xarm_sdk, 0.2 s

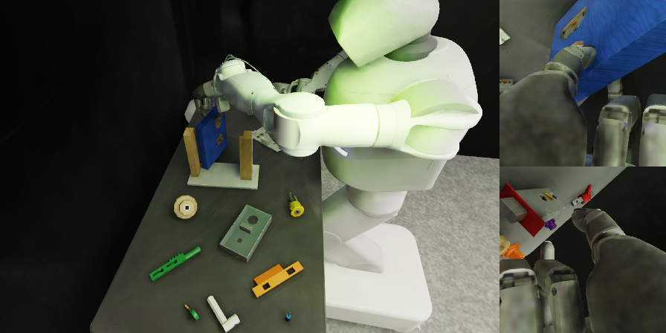R 369 -422 67, 70 15 -69, -19 98 2, 37, tips -53 -67 200, -50 -112 199, -29 -73 101, -9 -76 96, 11 -84 87. L 549 -110 203, 14 13 -98, 93 -37 8, 26, tips -44 79 195, -45 115 195, -23 80 98, -2 81 92, 15 86 84. Camera 364 727 826, 4 -70 -72, -100 -5 0
right.set_servo_cartesian([369.3, -422.1, 67.3, 178.3, 46.0, -170.4])
right.set_gripper_position(339)
right.move_thumb(-52.5, -67.1, 200.0)
right.move_index(-49.6, -111.6, 198.6)
right.move_middle(-29.1, -73.4, 100.7)
right.move_ring(-8.9, -76.5, 95.9)
right.move_little(10.5, -84.5, 87.0)
left.set_servo_cartesian([549.2, -109.8, 202.9, 175.3, -9.8, 69.0])
left.set_gripper_position(232)
left.move_thumb(-44.4, 79.0, 194.9)
left.move_index(-44.8, 114.9, 194.9)
left.move_middle(-23.1, 79.9, 98.0)
left.move_ring(-2.3, 81.1, 92.4)
left.move_little(14.9, 85.8, 84.0)

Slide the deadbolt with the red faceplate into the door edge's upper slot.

right.set_servo_cartesian([367.2, -425.7, 65.3, 178.5, 45.1, -170.7])
right.set_gripper_position(366)
right.move_thumb(-52.5, -67.2, 200.0)
right.move_index(-49.6, -111.5, 198.6)
left.set_servo_cartesian([549.4, -109.7, 203.0, 175.2, -9.9, 69.0])
left.set_gripper_position(0)
left.move_thumb(-44.2, 79.0, 194.9)
left.move_index(-44.8, 114.6, 194.8)
left.move_middle(-23.1, 80.0, 98.0)
